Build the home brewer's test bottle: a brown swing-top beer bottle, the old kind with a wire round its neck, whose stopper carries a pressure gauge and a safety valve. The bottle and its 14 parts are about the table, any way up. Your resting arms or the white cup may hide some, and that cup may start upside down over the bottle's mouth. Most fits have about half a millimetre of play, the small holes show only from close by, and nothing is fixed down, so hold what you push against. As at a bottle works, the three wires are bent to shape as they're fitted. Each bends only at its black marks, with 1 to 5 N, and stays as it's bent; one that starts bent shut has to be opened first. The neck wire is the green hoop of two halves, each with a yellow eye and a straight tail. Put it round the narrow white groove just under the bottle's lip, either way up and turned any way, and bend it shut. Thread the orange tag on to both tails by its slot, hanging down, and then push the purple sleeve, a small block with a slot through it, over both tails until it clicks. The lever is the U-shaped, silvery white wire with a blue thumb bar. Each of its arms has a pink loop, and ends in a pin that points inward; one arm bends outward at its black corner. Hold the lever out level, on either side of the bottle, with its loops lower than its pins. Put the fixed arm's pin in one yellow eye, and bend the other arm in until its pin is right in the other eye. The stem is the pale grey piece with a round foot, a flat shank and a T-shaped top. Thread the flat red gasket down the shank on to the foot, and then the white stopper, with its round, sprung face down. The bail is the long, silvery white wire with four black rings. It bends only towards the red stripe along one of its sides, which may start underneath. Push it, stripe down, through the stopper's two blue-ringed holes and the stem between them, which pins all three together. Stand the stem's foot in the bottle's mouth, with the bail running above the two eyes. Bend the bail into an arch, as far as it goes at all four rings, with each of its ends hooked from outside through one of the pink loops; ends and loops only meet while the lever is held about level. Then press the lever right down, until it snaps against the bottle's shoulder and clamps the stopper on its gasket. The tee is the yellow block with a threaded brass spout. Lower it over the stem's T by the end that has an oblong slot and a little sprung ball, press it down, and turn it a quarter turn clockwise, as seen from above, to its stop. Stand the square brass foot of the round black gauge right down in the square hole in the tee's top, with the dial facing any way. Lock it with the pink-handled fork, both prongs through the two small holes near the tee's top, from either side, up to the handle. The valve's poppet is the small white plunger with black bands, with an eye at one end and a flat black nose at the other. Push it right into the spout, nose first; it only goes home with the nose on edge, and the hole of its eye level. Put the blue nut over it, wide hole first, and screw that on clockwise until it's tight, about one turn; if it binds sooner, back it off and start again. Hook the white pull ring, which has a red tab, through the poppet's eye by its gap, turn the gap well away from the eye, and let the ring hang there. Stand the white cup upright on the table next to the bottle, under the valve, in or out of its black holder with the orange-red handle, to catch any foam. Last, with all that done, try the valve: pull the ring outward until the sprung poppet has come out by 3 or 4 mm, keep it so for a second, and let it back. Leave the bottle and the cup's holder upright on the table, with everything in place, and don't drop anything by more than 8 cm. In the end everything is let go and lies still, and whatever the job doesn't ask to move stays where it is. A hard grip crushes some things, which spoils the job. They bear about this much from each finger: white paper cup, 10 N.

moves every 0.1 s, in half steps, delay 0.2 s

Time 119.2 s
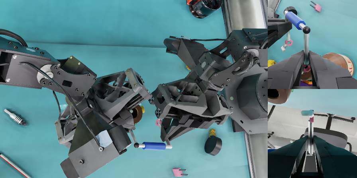C565 R567630261480581445597523500004 L550627265577558473438560449004

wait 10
R501498494496508496497
R503498488495518491497
R504494484493524489497
R504494482493526489497
R502494484493526489497
R502494484493526489497
